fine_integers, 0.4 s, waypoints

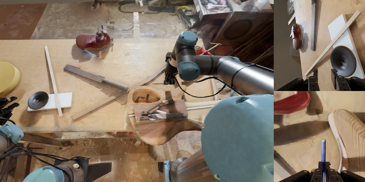R 478 -186 64, -7 9 -99, -100 -2 7, 8. L 320 552 166, 80 -18 -57, -56 13 -82, 30. Camera 77 1 757, 45 -2 -90, -1 -100 1
47825,-18582,6379,-22260,21955,1767,791,31980,55192,16623,-14710,18526,-9635,3004

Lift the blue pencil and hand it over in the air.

47910,-18671,7021,-22259,21952,1755,0,31975,55187,16615,-14712,18539,-9615,2992
